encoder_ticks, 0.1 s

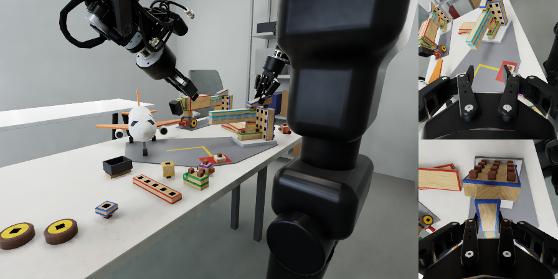R joints 116 -55 -52 119 88 -25 1, 312 -246 175, 28 19 -94, -85 51 -15, 32. L joints -91 59 34 -97 125 27 -28, 318 142 234, 14 -81 -57, -92 10 -37, 50. Camera -131 587 296, 62 -73 -29, -77 -64 0
3363,1417,1462,3401,3048,1758,2064,32,1010,2714,2430,945,3468,2355,1734,50

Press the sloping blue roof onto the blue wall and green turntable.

3368,1418,1447,3373,3055,1777,2019,1,1010,2714,2430,945,3468,2355,1734,52
